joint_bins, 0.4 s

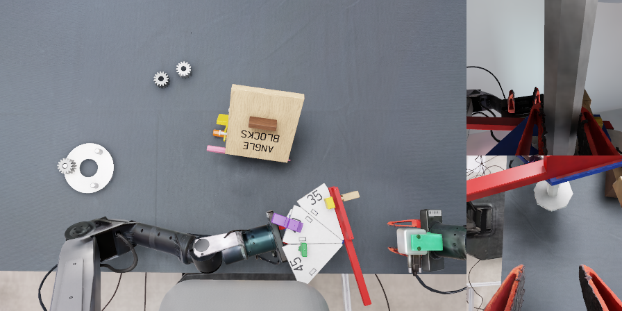R joints 46 79 -31 25 -66 -44, 195 -313 262, 2 56 -83, 100 -3 0, 39. L joints 14 159 -48 113 32 126, 212 -153 197, 25 -97 -1, 97 25 0, 24. Camera 279 0 995, 11 1 -99, -2 -100 -1

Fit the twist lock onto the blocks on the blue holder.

128 128 128 128 128 128 104 124 111 126 120 101 99 0
